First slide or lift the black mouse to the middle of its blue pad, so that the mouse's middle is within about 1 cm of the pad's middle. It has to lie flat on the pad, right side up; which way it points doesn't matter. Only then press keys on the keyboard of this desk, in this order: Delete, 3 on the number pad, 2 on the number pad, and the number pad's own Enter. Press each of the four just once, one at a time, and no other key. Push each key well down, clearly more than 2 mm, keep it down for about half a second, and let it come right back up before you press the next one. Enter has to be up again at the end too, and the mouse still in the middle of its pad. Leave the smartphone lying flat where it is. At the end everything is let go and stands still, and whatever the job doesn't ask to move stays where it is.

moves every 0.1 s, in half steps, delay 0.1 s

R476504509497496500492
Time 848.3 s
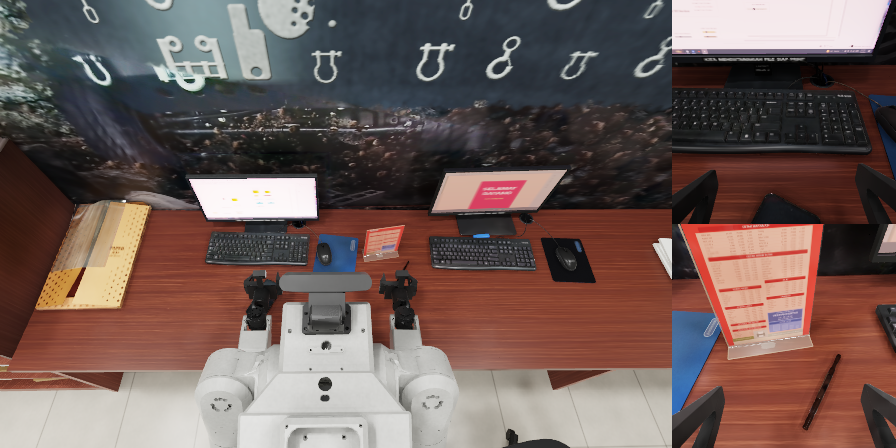C557 R559822405501537593600502498089e551812247 L435819405498535594600500502089e441811246

R447510518492492499492 L504498502
R415512529489490499495 L504498502
R401514538489490499500 L504498502
R387520545487490497500e487522563
R376522551487490497500e481524574
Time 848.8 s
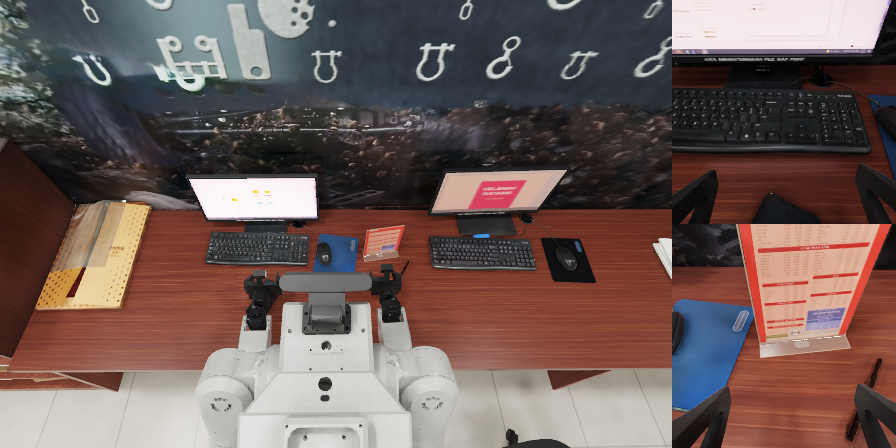C557 R543825411496544590600501505081e549814254 L435819405498535594600500502089e441811246

R370520554489488499500
R376520557489490499500
R374526558487490497500
R417514538492494499500e492512562 Le500500500
R470502517e527508532 Le500500500
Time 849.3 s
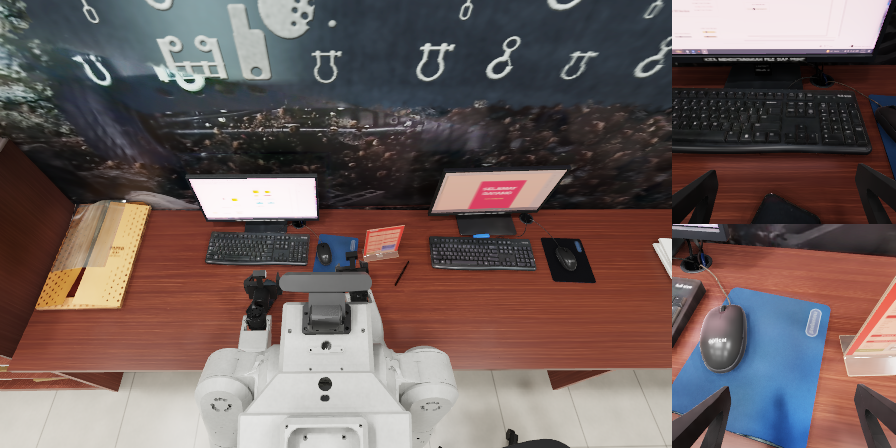C557 R512831423488553584599501514081e541819272 L435819405498535594600500502089e441811246

R458512525495494497500
R432534541491492492500
R390534553487488497500
R402520548491488502500
R438522544490490501500e498502572
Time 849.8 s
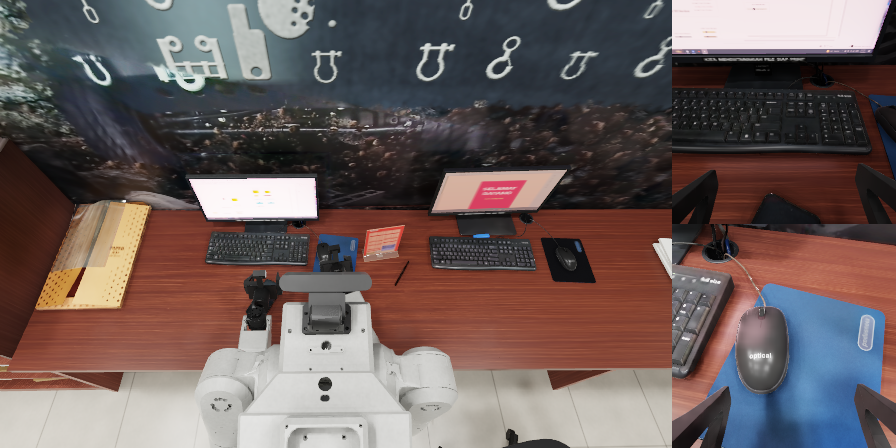C557 R499837430486558580598499518081e539820284 L435819405498535594600500502089e441811246

R470522530492494499500e521502556
R497522521495496494500
R505512509
R497508500
R495506497
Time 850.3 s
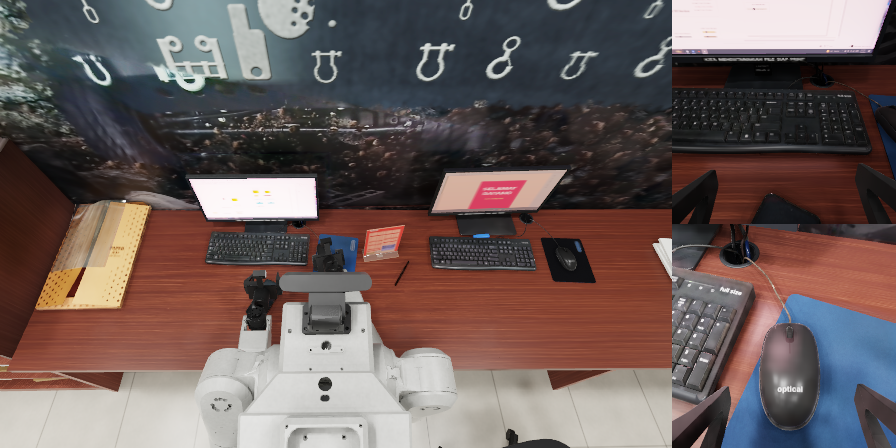C557 R491839437482561577597500523081e540820295 L435819405498535594600500502089e441811246

R495504497
R495504497
R496506495
R497504497
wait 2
R495520509496502501500
R493540519492502499500
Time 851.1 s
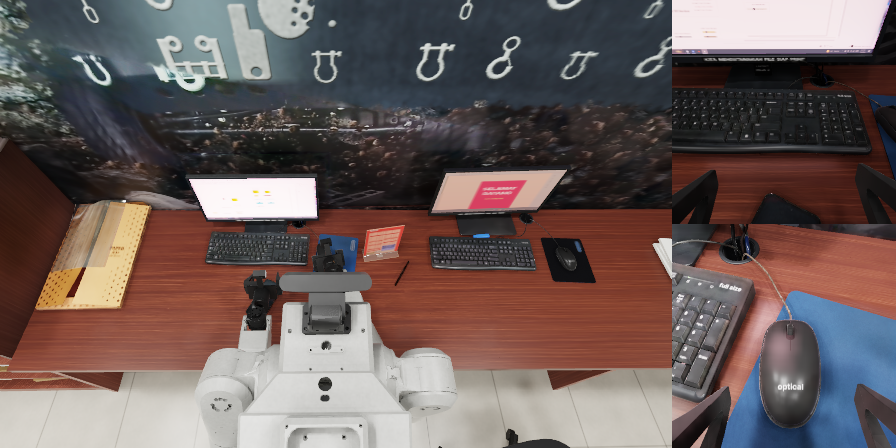C557 R491841437482562576597500523081e540820296 L435819405498535594600500502089e441811246

R489552530492502499500
R492544543493504498500e502496553
R496536542493504498500e508496556
R497526537493502498500
R501516526
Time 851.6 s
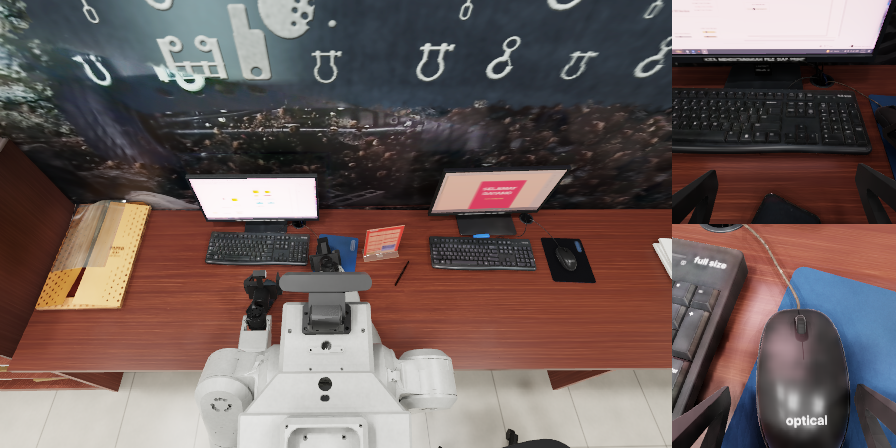C557 R488853443485569571598500521081e538819304 L435819405498535594600500502089e441811246

R497508515
R499504506498502501473e514500514
R498500504498502501473e515500511
R499494506502500499486
R504494505502500499493
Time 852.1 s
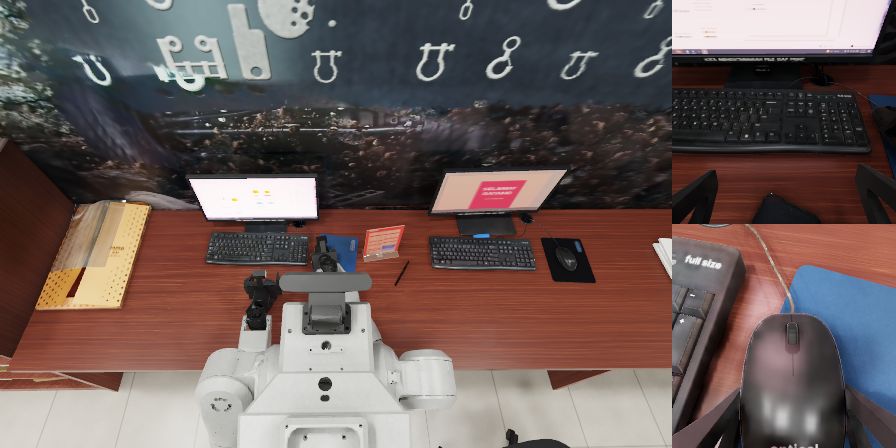C557 R487855445485571569598501520062e539819308 L435819405498535594600500502089e441811246

R504496505501500502493
R504496505501500502493
R507490502500496500490
R508482501500494500490
R520480499500490500490
